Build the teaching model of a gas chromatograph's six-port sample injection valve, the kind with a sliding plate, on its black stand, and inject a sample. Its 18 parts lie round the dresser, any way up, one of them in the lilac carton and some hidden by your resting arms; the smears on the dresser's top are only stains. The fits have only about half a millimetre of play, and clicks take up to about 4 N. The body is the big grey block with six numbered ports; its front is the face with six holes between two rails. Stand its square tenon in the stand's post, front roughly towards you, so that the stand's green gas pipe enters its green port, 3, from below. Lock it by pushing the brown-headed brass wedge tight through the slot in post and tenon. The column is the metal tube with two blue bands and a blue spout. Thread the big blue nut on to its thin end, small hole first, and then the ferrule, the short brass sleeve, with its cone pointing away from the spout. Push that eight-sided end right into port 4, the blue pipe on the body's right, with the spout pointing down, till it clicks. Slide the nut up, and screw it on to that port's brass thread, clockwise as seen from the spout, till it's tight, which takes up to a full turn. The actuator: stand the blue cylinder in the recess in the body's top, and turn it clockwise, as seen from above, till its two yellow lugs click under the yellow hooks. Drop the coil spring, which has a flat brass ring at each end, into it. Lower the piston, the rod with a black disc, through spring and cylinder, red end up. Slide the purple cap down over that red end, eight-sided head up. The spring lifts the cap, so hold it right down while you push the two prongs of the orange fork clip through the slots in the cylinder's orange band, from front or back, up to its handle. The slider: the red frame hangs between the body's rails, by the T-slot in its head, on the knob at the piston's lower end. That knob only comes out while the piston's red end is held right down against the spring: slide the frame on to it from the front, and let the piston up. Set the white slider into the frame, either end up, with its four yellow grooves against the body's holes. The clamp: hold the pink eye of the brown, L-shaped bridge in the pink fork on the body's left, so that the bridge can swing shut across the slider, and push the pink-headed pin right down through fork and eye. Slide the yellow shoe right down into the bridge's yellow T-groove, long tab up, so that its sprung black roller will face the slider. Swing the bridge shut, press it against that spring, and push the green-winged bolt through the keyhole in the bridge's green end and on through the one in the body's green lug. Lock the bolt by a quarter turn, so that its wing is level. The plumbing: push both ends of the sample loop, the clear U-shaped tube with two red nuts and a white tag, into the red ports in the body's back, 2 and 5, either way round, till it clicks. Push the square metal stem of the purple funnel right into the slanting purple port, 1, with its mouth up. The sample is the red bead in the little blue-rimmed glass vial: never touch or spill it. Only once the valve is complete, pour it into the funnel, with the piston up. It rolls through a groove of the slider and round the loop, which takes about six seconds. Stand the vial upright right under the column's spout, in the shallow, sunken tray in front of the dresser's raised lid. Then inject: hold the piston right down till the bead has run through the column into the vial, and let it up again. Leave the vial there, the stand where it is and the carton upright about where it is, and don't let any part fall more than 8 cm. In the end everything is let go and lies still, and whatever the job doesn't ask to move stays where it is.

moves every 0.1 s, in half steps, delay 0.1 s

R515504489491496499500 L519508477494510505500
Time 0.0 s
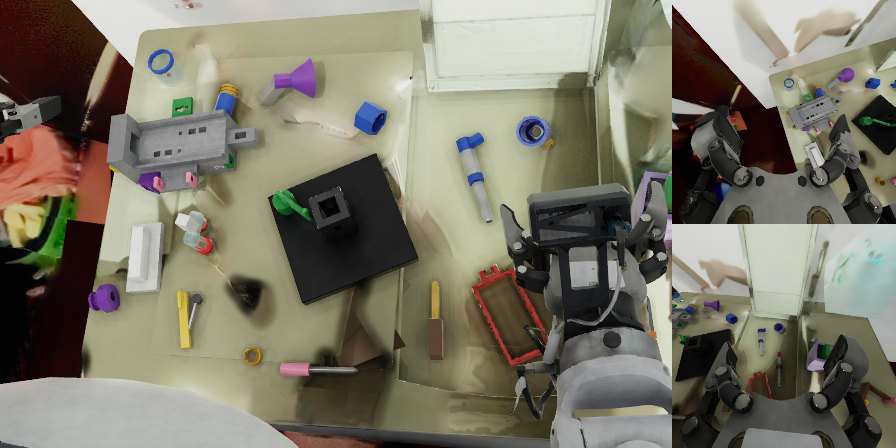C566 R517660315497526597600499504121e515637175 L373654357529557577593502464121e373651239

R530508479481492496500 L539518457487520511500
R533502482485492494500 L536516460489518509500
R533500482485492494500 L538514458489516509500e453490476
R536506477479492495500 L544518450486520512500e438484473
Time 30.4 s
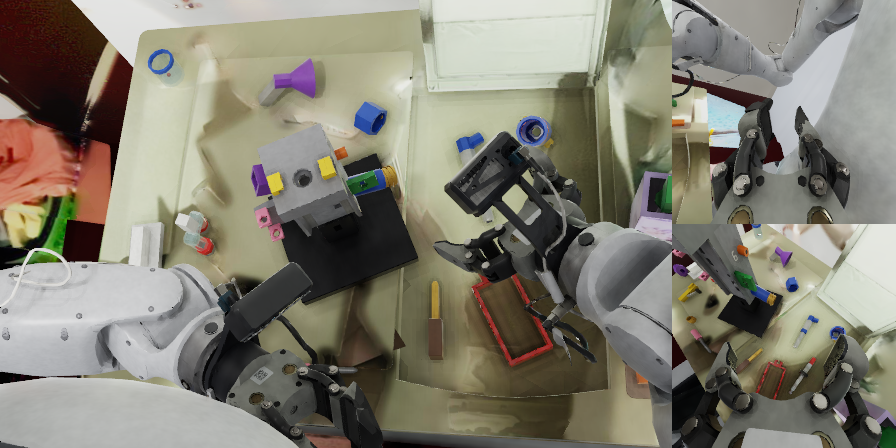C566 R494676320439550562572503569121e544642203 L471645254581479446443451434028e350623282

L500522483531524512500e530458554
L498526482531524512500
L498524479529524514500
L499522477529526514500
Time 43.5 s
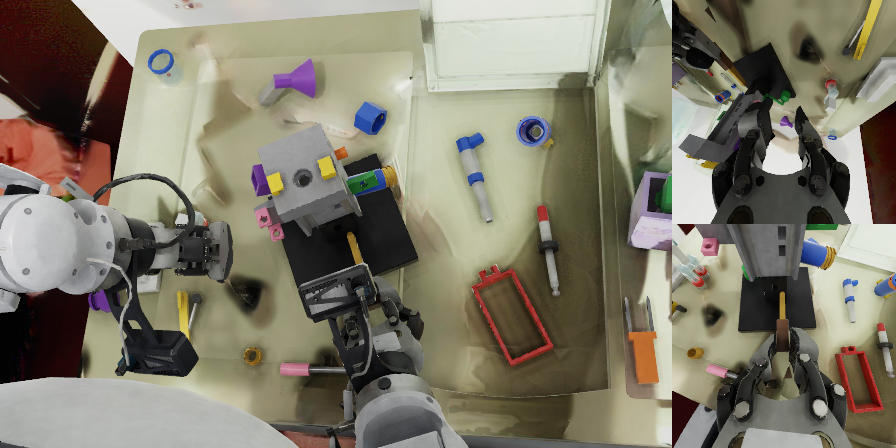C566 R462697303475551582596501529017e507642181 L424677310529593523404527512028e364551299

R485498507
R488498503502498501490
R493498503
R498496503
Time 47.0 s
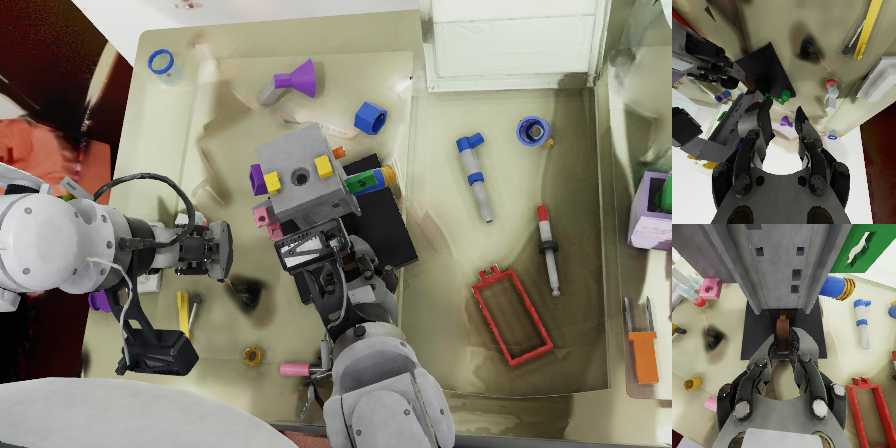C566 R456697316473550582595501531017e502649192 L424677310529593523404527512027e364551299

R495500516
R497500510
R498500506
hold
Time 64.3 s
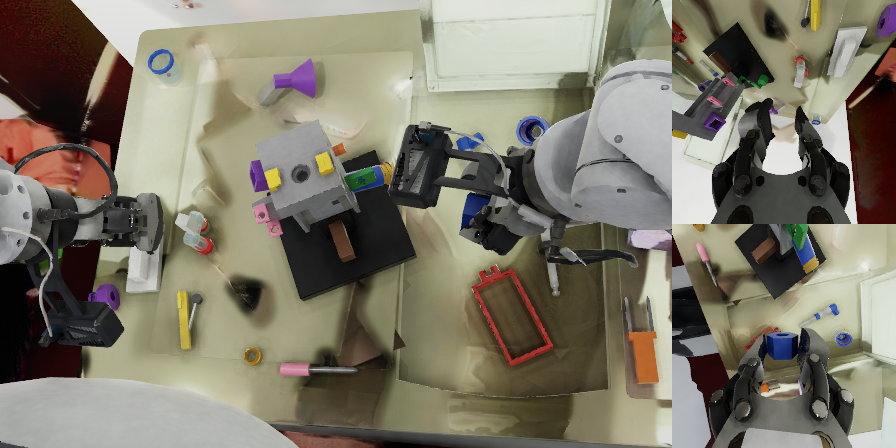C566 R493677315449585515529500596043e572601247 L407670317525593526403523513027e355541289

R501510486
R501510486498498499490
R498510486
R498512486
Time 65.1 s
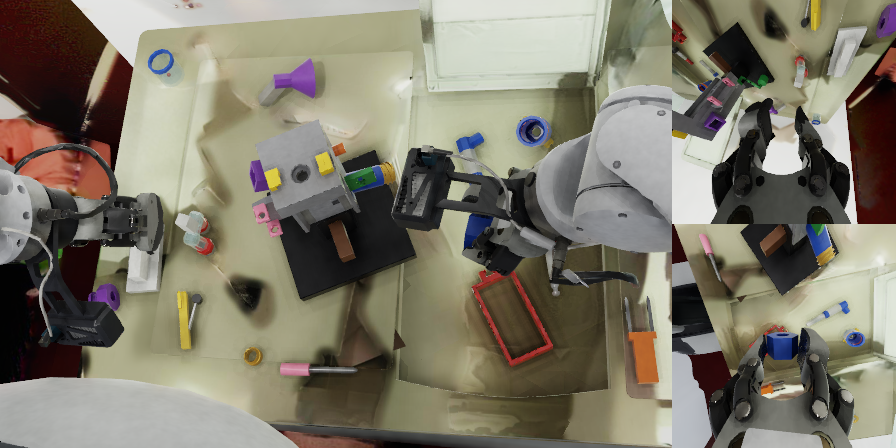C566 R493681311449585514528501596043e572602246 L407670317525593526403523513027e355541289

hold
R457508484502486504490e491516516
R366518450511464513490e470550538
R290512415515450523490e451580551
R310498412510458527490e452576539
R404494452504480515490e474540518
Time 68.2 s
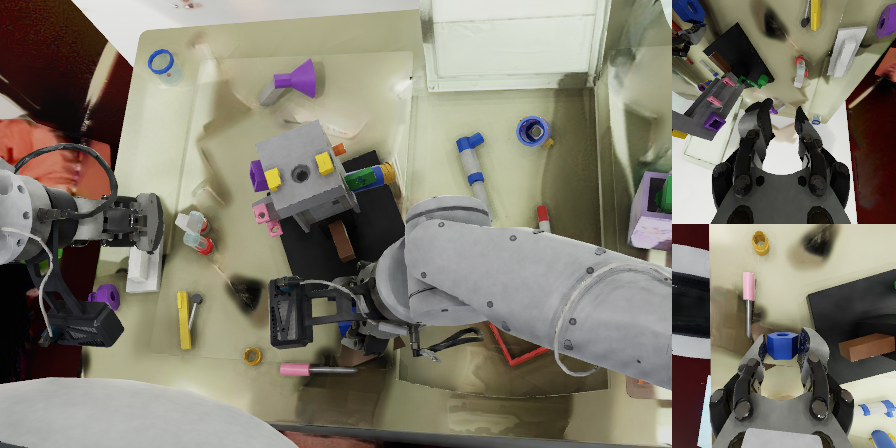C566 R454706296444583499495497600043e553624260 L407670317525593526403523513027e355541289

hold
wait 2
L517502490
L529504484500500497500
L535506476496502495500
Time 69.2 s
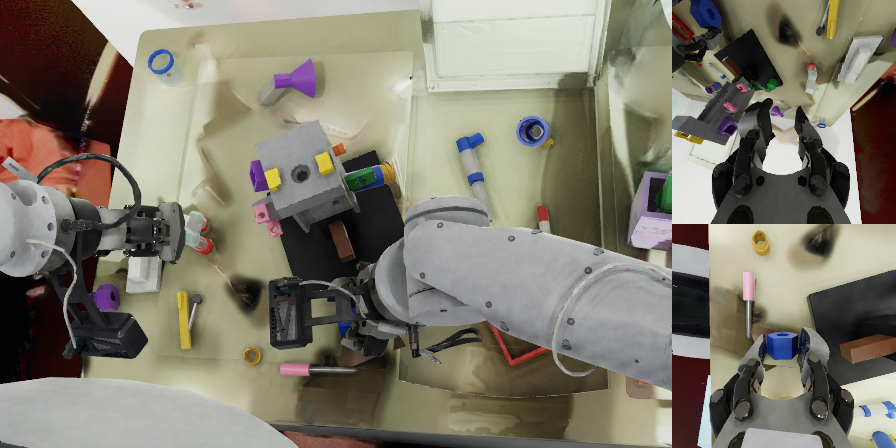C566 R454706296444583499495498600043e553625260 L413671314527593526404525513027e357543292

L515504486
L517504487497502498500
L515502489
L510502493
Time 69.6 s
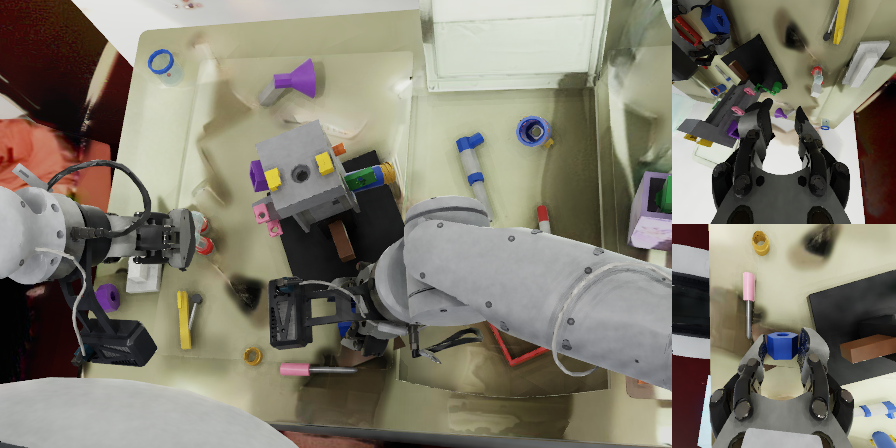C566 R454706296444583499495498600043e553625260 L416671312528592525404526513027e358544293

L505502496
hold
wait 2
R503506500498498496490
R503512500499498492490
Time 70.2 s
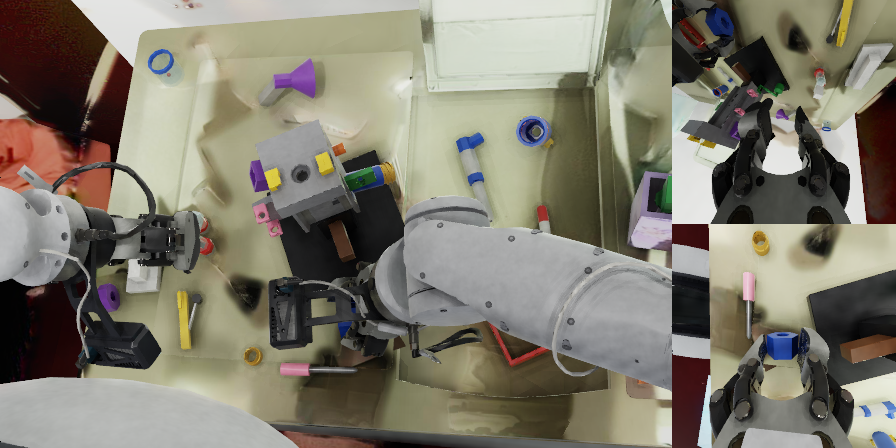C566 R454706296444583499494498600043e553625261 L417671312529592525404526513027e358545293

R503514502501500491490
R502512501500500493490
R503508500
hold
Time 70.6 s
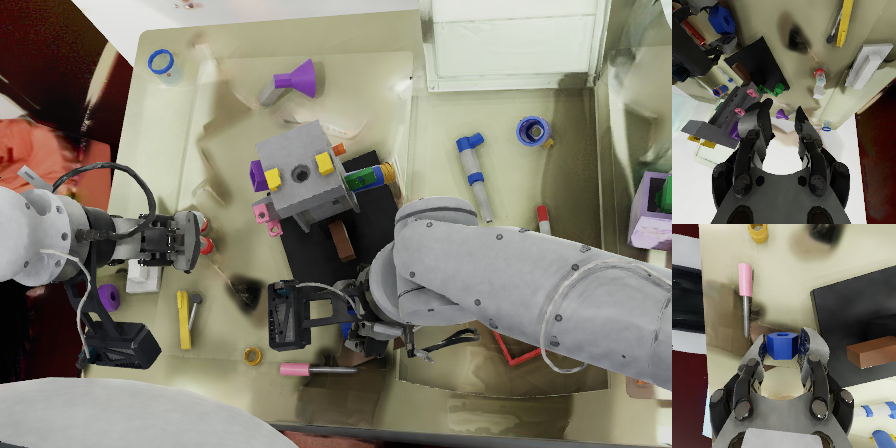C566 R455709296449586498494499600043e551625262 L417671312529592525404526513027e358545293

hold
hold
R502500501501500498514
R502500501501500498513
R500498500500500500511
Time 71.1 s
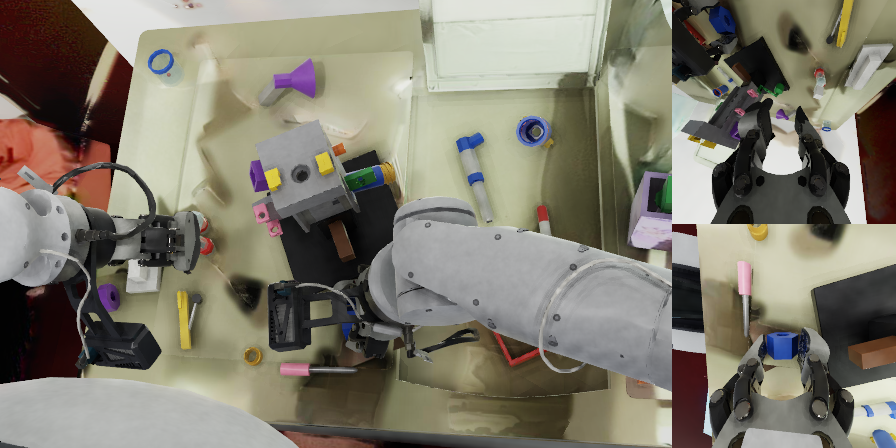C566 R455709296450586498494499600048e551625262 L417671312529592525404526513027e358545293

hold
hold
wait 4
R517470500
R535440503
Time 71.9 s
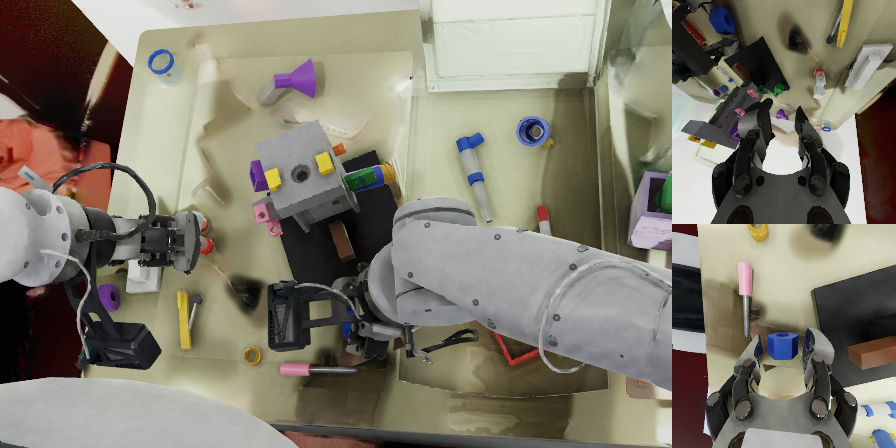C566 R455708295450586498494499600054e552625262 L417671312529592525404526513027e358545293

R526454509
R511484508
hold
hold
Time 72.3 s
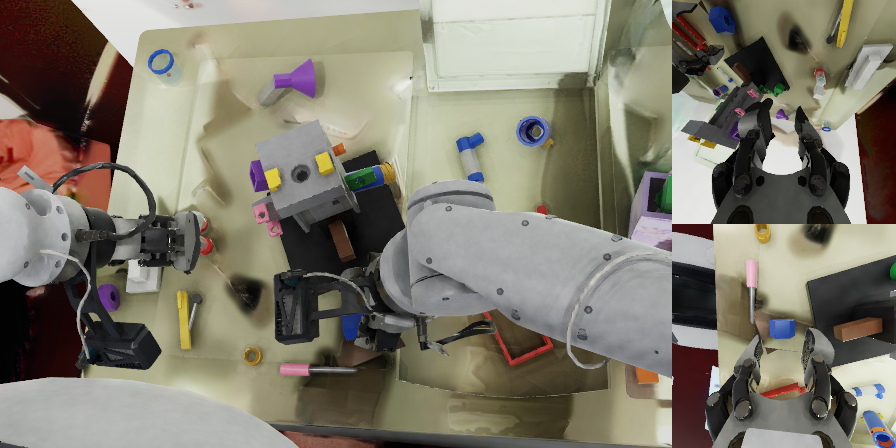C566 R459701296450586498494499600054e556621260 L417671312529592525404526513027e359545293

hold
R525484503500510500489 L514510495500498503509
R550466506497522500489 L527520487501496506509
R563460511496526499493 L537524483498496506506
R565460515497528498500 L540526482498496506500
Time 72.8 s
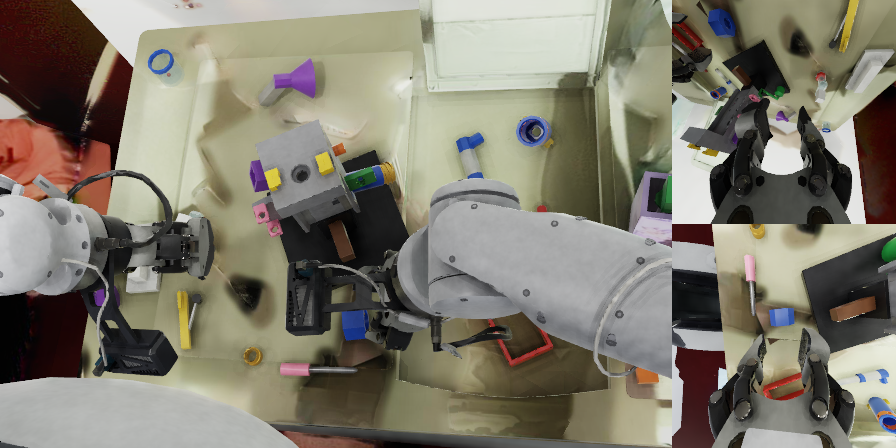C566 R465697296449586501504501600044e560618257 L420674310526593525403523511035e362548296

R566462518498528496500 L541528485500496507500
R558466515497524498500 L536526484498498506500
R556472525496530495500 L543528482500496507500
R559476538497536493500 L548534481501494508500
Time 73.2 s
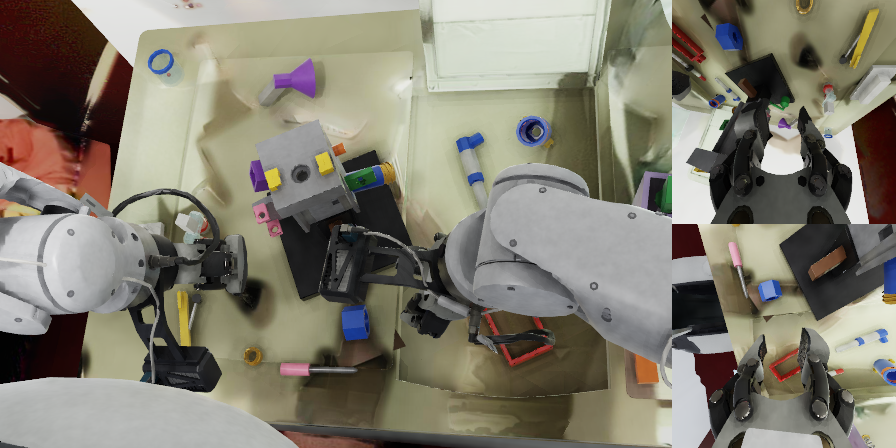C566 R477690299452587508523504597044e567612250 L428679306519595526402518508036e372554302

R536484526500522497500 L536524484e532538518
R532492531499522494500 L535524486499498504500e531540515
R536496543496532492500 L543532484500492507500
R538498560497538490500 L558538475499494509500
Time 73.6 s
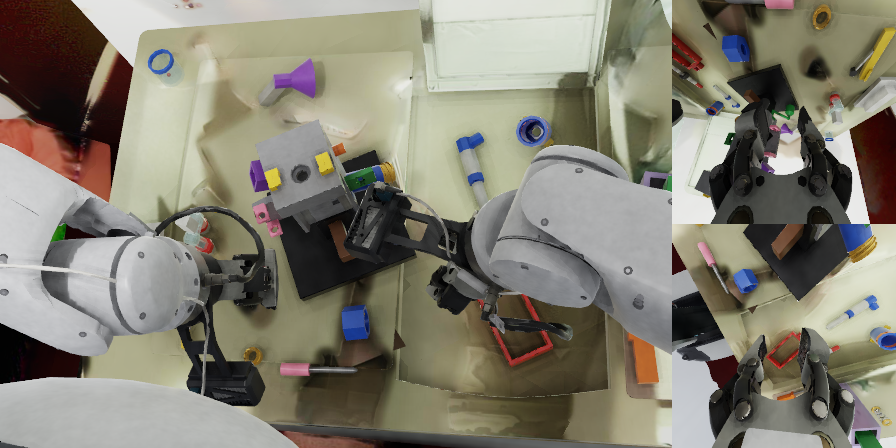C566 R485687305458589516543504590044e569609248 L435685303513595527401513504036e381563306

R534502562497536488500 L556538477499494509500
R530502561497536488500 L556538477499494509500
R527502562497536490500 L556538477499494509500
R527506562497536490500 L556538477499494509500
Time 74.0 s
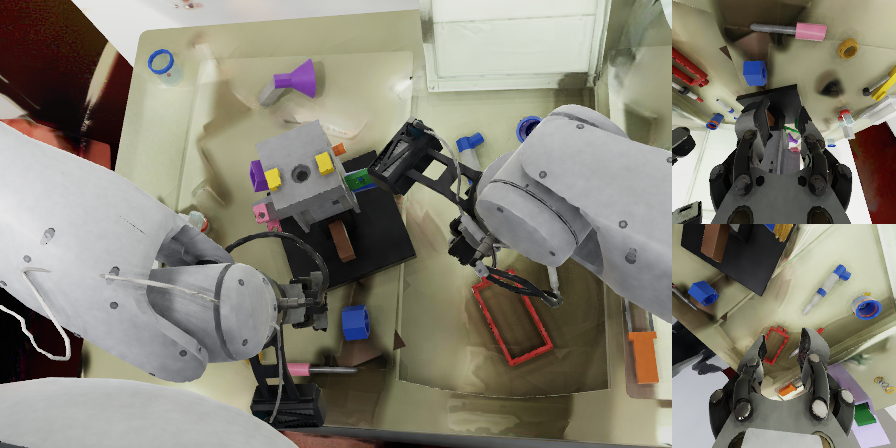C566 R493688317472593523566502575044e567610252 L445693298505596526400505499036e395573307

R526508563497536490500 L555538478501494508500e561558487
R518516565497536493500 L545530483501494506500e545550488
R512526565497538493500 L533524485499494504500
R499542556498534496500 L518512496
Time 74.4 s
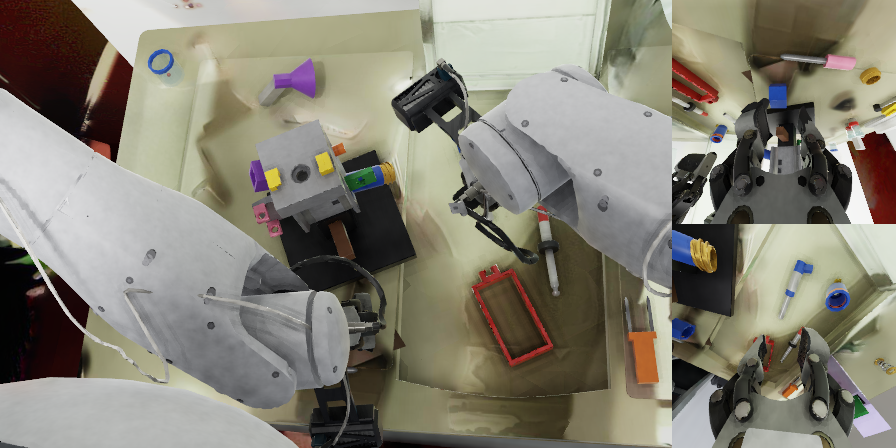C566 R499691330485595526584499554044e562613259 L455699294498597526400500495036e406583305

R485550551498528499500 L507504500
R483550540497524500500 L501500506
R482544532499518502500 L501500506
R482536524499514502500 L501500506
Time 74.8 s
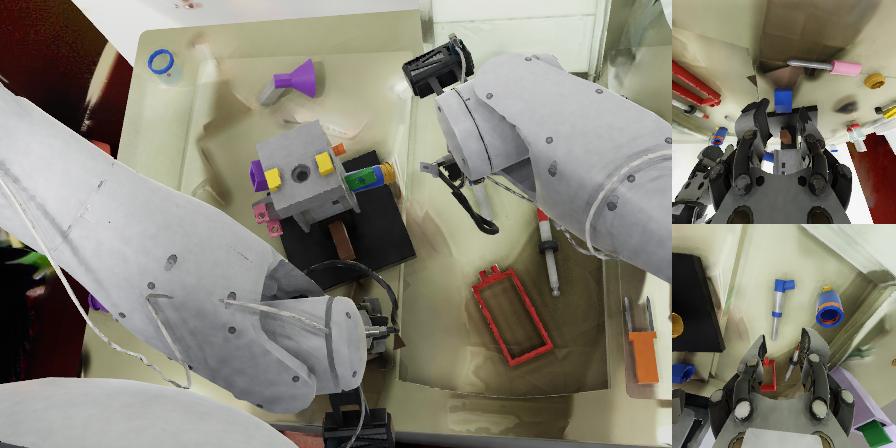C566 R497700339491596528593498536044e553619265 L456700293497597526400499494036e409584305

R485532517499512502500
R487524515502508501500
R490520510500506500500 Le492508501
R493516510500506500500 Le492508501
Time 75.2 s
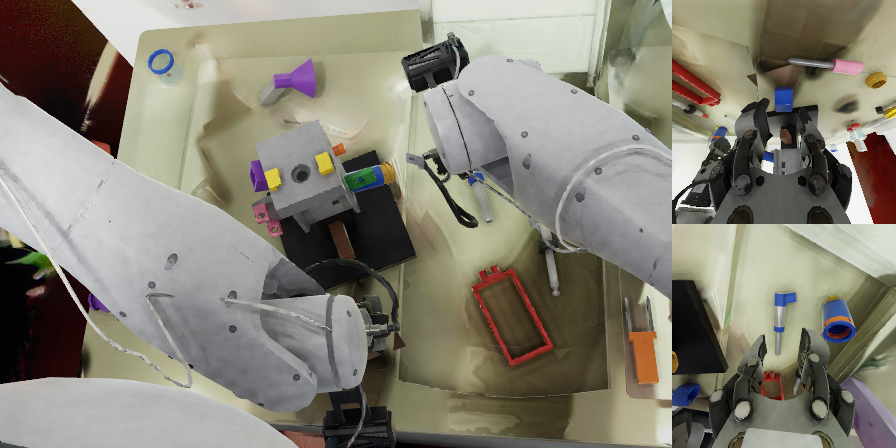C566 R495705343493596528596499529044e548622268 L456700293497596526400499494036e409585305

R493514510500506500500
R494514508499506502500
R494514508
R494514508500504500500
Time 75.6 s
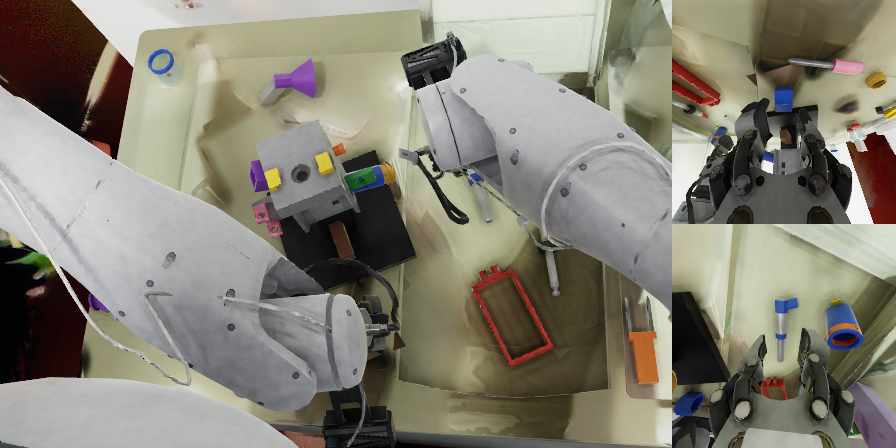C566 R494708345493596528597499526044e545624269 L456700293497597526400499494036e408585305

R494510505
R496504502
hold
hold
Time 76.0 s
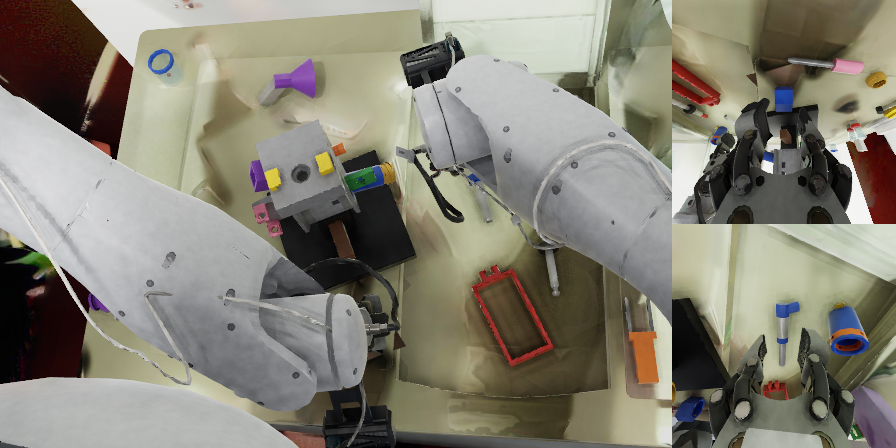C566 R493709345494596528597499524044e544625270 L456700293497596526400499494036e408586305

hold
R500516503498502499500 L500514503
R499528504 L501524506500502500500
R496530505497502498500 L498526503
R497518500 L497516500
R496514502 L497514500
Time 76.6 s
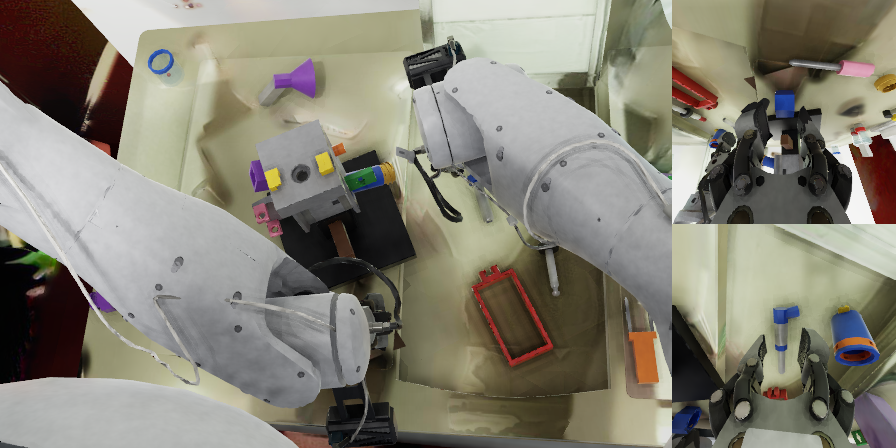C566 R493713347495596527597499522044e541626271 L457704295498596527400499495036e408588304

R499516502500500497500 L500514500501502498500
R499518502498502496500 L500514500
R497516500 L500514500
R497516500 L499516502e493516500
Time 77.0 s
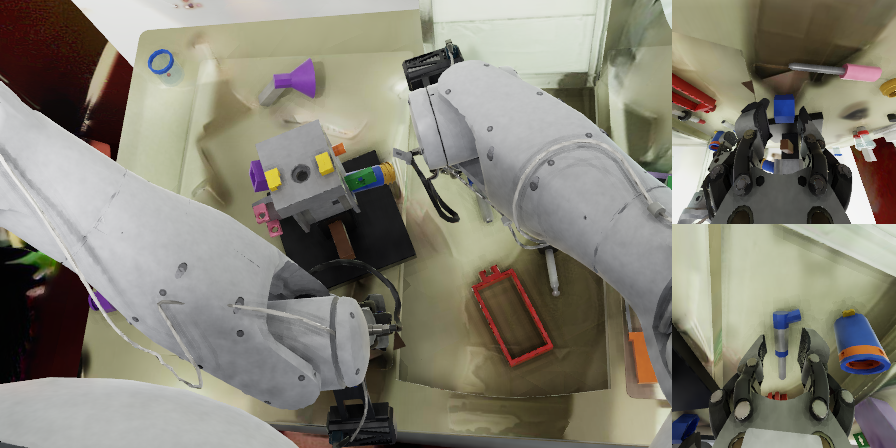C566 R493716347497596526598497522044e538627272 L457706295498596527400500495036e408590304

R497516500498500499500 L499516502e493518500
R497510500 L498510499
R498506499
R502506497
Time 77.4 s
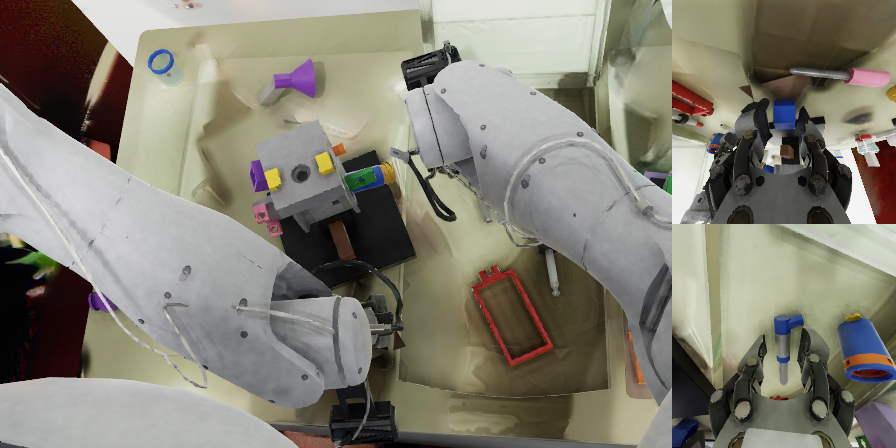C566 R492718348497597526598497521044e537627273 L457709296499596527400500495036e408592304

R502506497
R501506496
R502506494
R502506494
R502506494
R502506494
R502506494
R502506497
R502506497
R502506494
R502506494498500499460 L500500500498500499464
R502506494498500499460 L500500500498500499464
R505506496498500499470 L499498502500500500473
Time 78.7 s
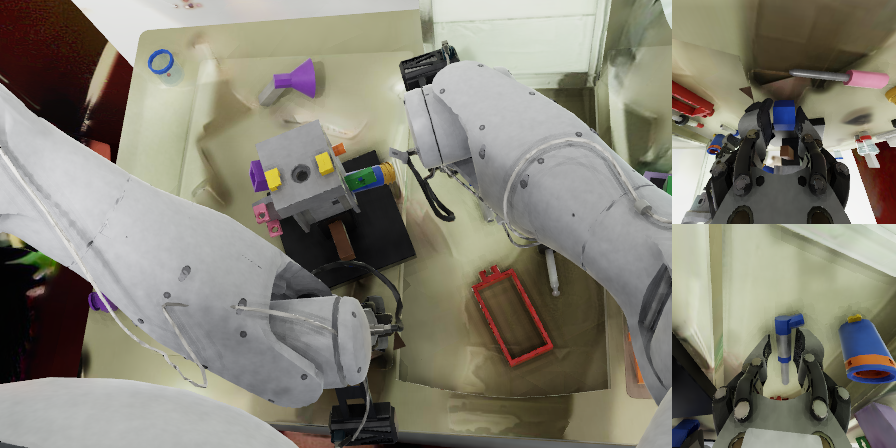C566 R492718348497597526598497522025e537627273 L456709295499596526400500496027e407592304

R505504496498500499482 L500498500500500500473
R505504496498500499482 L500498500500500500473
R505506496498502499482
R505506496
R505504496
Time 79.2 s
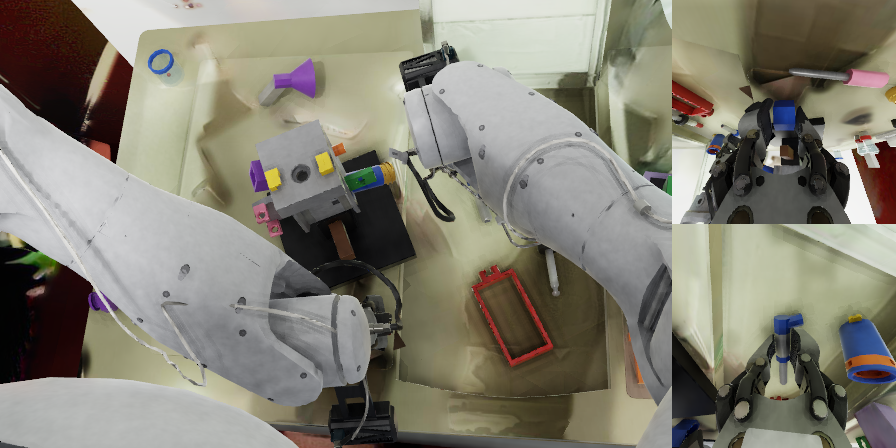C566 R492718348497597526598497522020e537627273 L456709296499596526400500495027e407591304

R505504496
R505506496
R505506496
R505504496
R505504496
R505506496
R505506496
R505504496
R505504496
R505506496
R505506496
R501460491494502501490 L503456500501504496490
R498414486489504505490 L506410499500506493490
R483394490485508514490 L513398499498512482490
R476402485478514516490 L520408497497518470490
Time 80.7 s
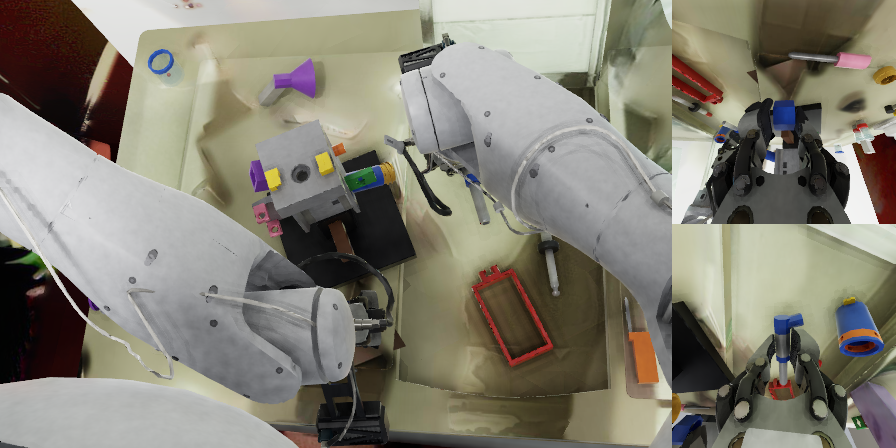C566 R491709344495598518598501519020e540624273 L457698295504597526400504499027e403584306

R475412477474516518490 L515414493495520469490
R471410479474516518490 L515412493495518469490
R474412478474516518490 L516412495495518469490
R471412479473514520490 L516412495496520468490
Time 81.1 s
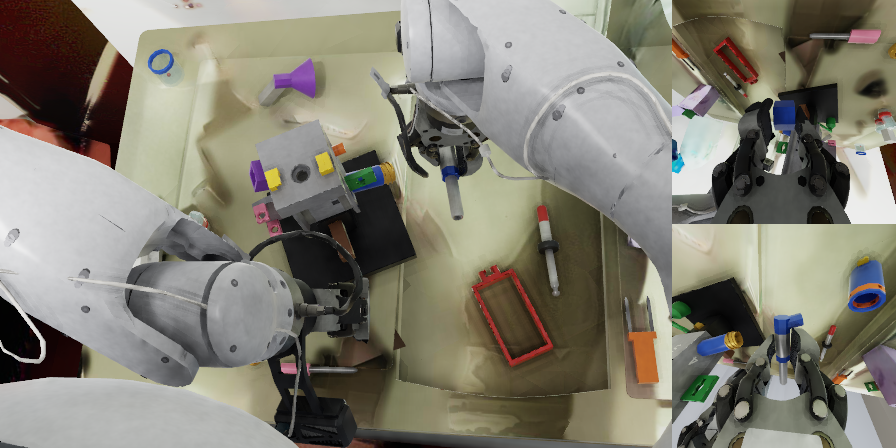C566 R486691338484599499598516506020e542618276 L461680293528594520404526512027e388572308

R472412477473514520490e513450519 L516414495498520469490e412464486
R474412478474516518490e516444519 L515414493497518470490e412470481
R482414480477516515490 L516412492495518469490
R479416478474516518490 L516412495496518468490
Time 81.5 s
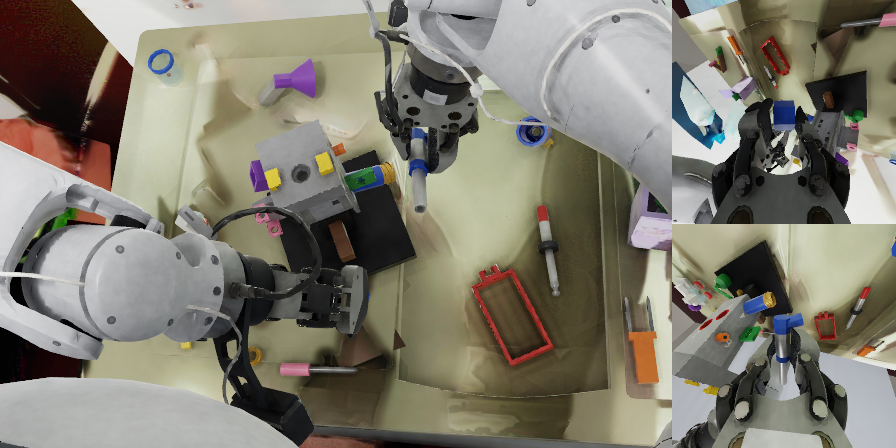C566 R479674331468593482595530490020e544610279 L465662291551585511416548525027e371564305

R476416472472516519490 L515412496496518468490
R480418473473516517490 L514414495497520470490
R487424471474516516490 L514414495497520470490
R487428466475516517490 L515414496497518470490e438508470
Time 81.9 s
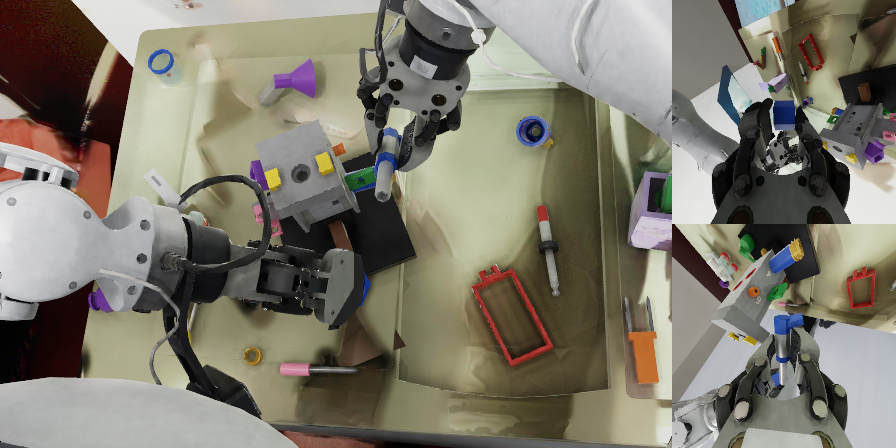C566 R474657324453582467587539471020e547603280 L468644289570571499433566534027e356559299

R489434460475516517490 L515414496497518470490e443516473
R490438453474518518490 L516414495496518468490
R493442448474518518490 L516414499496518468490
R497446446476518520490 L514416498495518469490
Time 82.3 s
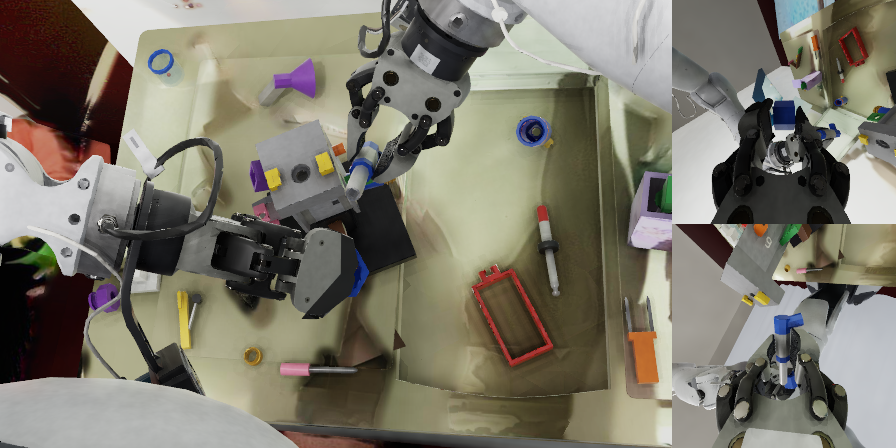C566 R470644315437566459577543452020e553599276 L472626287583553486455580540027e346560294

R504452446475520517490 L514416501497518470490
R504452444474520516490 L516416499497518470490
R504466456482514512490 L510446503496512478490e492522501
R504478474490508507490 L504478508498506489490e495522504
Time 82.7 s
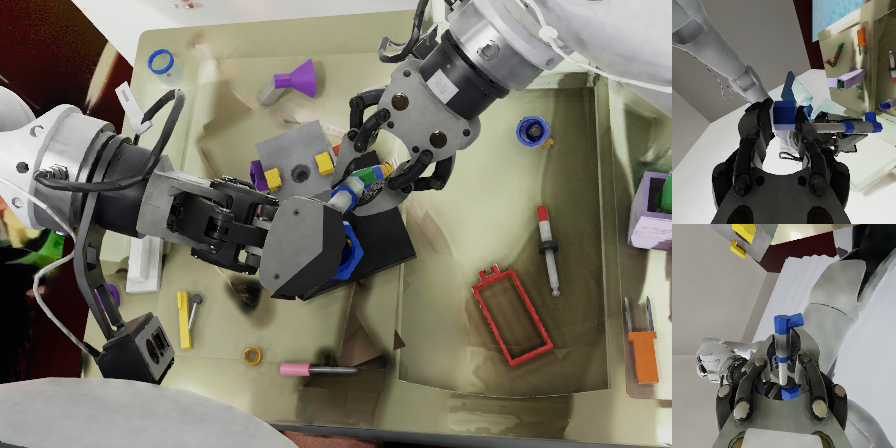C566 R469633304424549458563542435020e562591268 L475609286590534473479588542027e343562292

R503482482491506506490 L501490506499504492490
R501486486495504504490e510476490 L502490504500504493490
R501488488496504502490e507474493 L502494504499504494490
R501488488496502502490 L502494504498504496490
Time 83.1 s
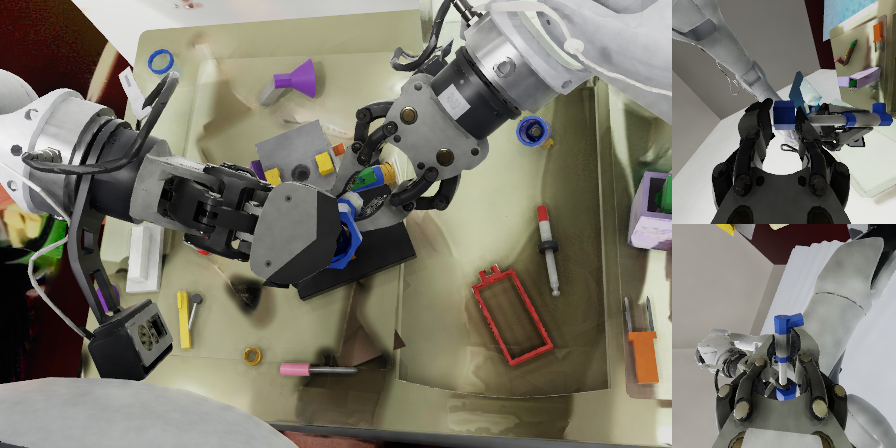C566 R469630300420544459558540430020e565588264 L475606287591528470486590542027e343565292

R500488490496504505490 L502496504498504496490
R498488489496504505490 L502494504499502494490
R499492492e502472497
R500494497e498472503
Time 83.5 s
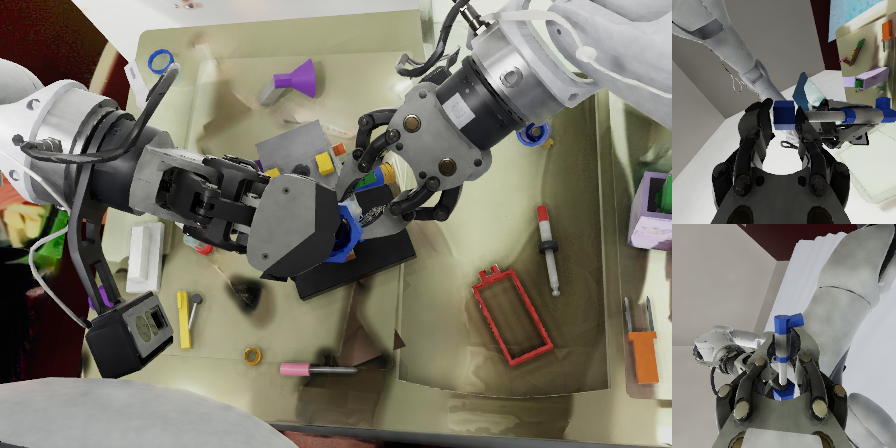C566 R469629298418540459556540427020e566587263 L476605287591525468490590541027e343565293

hold
R498496499
R498496499
R498496499
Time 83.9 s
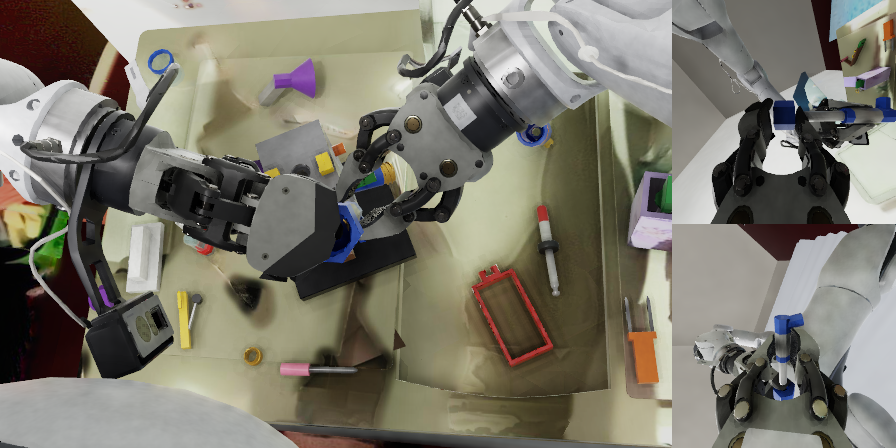C566 R469628298418541460556539427020e566584263 L476605287591525468490591541027e343566293

R498496499
R498496499
R498496499
R498496499
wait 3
L499506502501502498490
L496512505
L497516508498500499490
L496518509
L496518509
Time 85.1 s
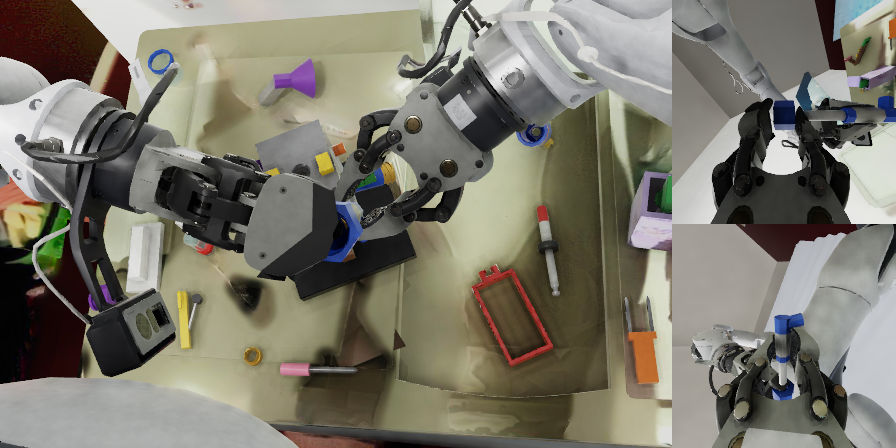C566 R470629298418541460556539427019e566583263 L476605287591522466494591542027e343567293

R498496499 L497522510
R498496499 L496526512
R497494498 L496524512
R497492498 L496522512
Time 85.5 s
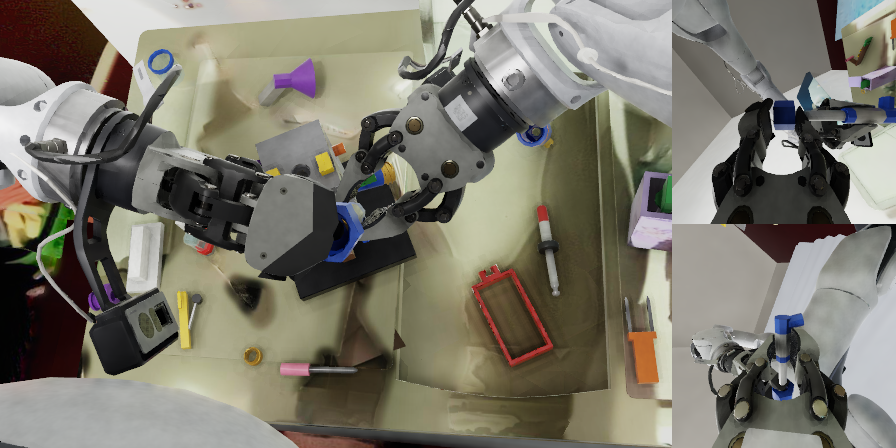C566 R470629298419542460556539427019e566584263 L475605287591521466495591542027e343567293

R497490498 L496520512
R497490498 L496520512
R497490498 L497520510
R495490496 L497520510
R495490496 L496520509
R495490496 L496518509
R495490496 L496518509
R495490496 L496518509
R495490496 L496518509
R495490496 L496520509
R495490496 L496520509
R495490496 L497514508
R495490496 L496508505
R495490496 L498502503
R497490498 L499498502
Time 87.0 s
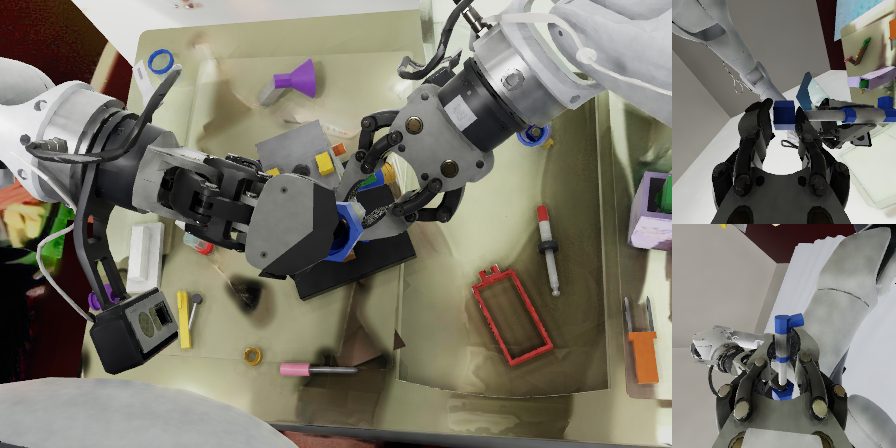C566 R470629299419542460556539427019e566584263 L475606288591522466494591542027e343567293

R497492498
R498496499 L499506502
L499508502
L499508502
L499506502
L499508502
L498508503
L498508503
L498508503
L499508502
L499508502
L498508503
L498508503
L496508505500486497490
L495510506500474493490
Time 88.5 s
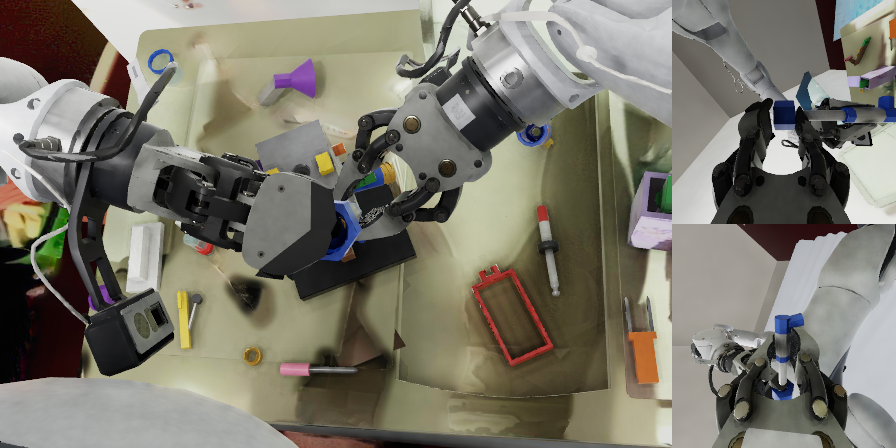C566 R469628298418541459556540427019e566584263 L475604287592521468493591542027e342567293

L496514502500482497490
L496514499
L497514500
L497514500
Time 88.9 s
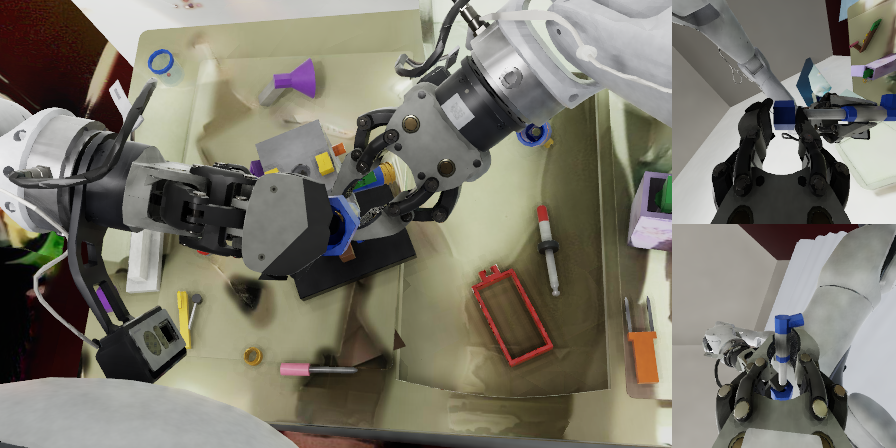C566 R469628298418541459556540427019e566583263 L475604288596518477493591542027e340568291

L497514500
L497514500
L497514500
L497514500
L497514500
L496514502
L497514500
L497514500
L497512500
L497512500
L497512500
L497512500
L497512500
L497512500
L497512500
L497512500
L497512500
L497512500
L497512500
L497512500
L497512500
L497512500
L497512500
L497512500
L497512500
L497512500498496503490
L497512500
L498512499
L498512499
L498512499
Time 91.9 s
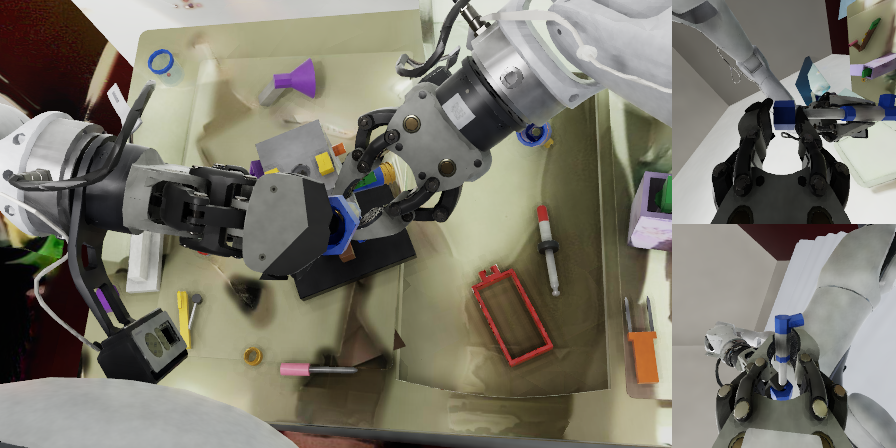C566 R469628298418541459556540427019e566584263 L475604288596518478492591541027e339568290

L498512499
L498512499
L498512499
L498512499
L498512499
L498512499
L498512499
L498512499
L498512499
L497518500
L496526502
L495526504
L495526504498500506490
R498496499 L498524503498500506490
